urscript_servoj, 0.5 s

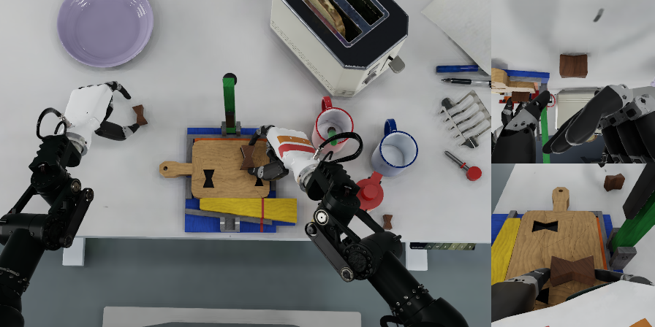R joints 34 -7 43 68 -93 10 -26, 455 -40 54, 1 80 -61, 100 1 2, 43, tips -51 101 197, -57 163 213, -54 106 159, -75 108 152, -95 111 146. L joints -36 12 -48 -46 107 1 7, 539 195 55, 24 -78 -58, 95 30 0, 53, tips 33 100 189, 37 184 197, 42 129 142, 58 138 132, 77 145 123. Camera 166 -37 1260, 22 1 -97, 3 -100 0
servoj([0.5964, -0.1280, 0.7443, 1.1927, -1.6297, 0.1733, -0.4609]) # right
rq_move(144) # right
set_thumb([-0.051, 0.101, 0.197]) # right
set_index([-0.057, 0.163, 0.213]) # right
set_middle([-0.054, 0.106, 0.159]) # right
set_ring([-0.075, 0.108, 0.152]) # right
set_little([-0.095, 0.111, 0.146]) # right
servoj([-0.6329, 0.2108, -0.8438, -0.7961, 1.8710, 0.0168, 0.1176]) # left
rq_move(122) # left
set_thumb([0.033, 0.100, 0.189]) # left
set_index([0.037, 0.184, 0.197]) # left
set_middle([0.042, 0.129, 0.142]) # left
set_ring([0.058, 0.138, 0.132]) # left
set_little([0.077, 0.145, 0.123]) # left

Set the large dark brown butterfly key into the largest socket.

servoj([0.6150, -0.1395, 0.6971, 1.1817, -1.5946, 0.1376, -0.4534]) # right
rq_move(255) # right
rq_move(125) # left
set_thumb([0.033, 0.101, 0.189]) # left
